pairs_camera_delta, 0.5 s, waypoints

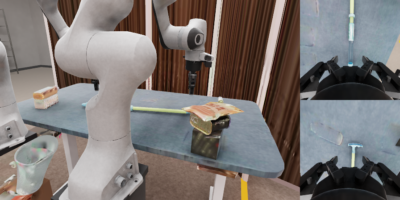R 208 -48 936, -2 93 36, -16 35 -92, 85. L -273 -69 1010, 2 95 32, -16 31 -94, 85. Camera 393, 0 -94 -33

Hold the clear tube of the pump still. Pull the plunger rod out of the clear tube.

R: position x=-6 y=-4 z=-15 rotation rx=-1.5 ry=+0.4 rz=-1.0 grip=+1 | L: position x=-11 y=-10 z=-7 rotation rx=+0.8 ry=-0.2 rz=+1.5 grip=+1
